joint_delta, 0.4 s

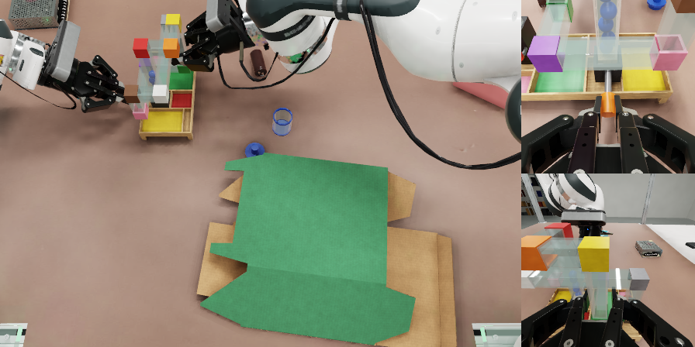R joints 17 72 46 -64 34 156 -97, 597 161 127, 0 89 -45, 100 0 0, 37. L joints 8 35 -18 -119 -69 133 143, 538 274 53, -1 -79 -61, -100 2 0, 16. Camera 20 -6 834, 40 -1 -92, -1 -100 1

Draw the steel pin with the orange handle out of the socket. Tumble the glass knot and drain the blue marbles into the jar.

R500500501500500499500463 L502500503500503497500485
